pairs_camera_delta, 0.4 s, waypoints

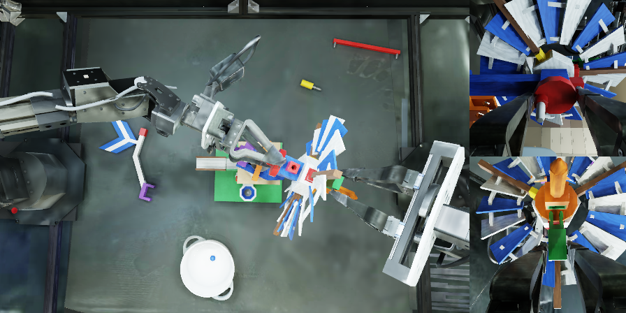R 135 36 363, -67 -25 70, -42 90 -8, 17. L 59 8 424, 91 41 -1, 3 -9 -100, 42. Camera 694, -2 -9 -100

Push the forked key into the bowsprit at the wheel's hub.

R: position x=+0 y=+0 z=-1 rotation rx=-0.1 ry=-0.4 rz=+0.0 grip=-17 | L: position x=+0 y=+0 z=+0 rotation rx=+0.0 ry=-0.1 rz=+0.0 grip=-42
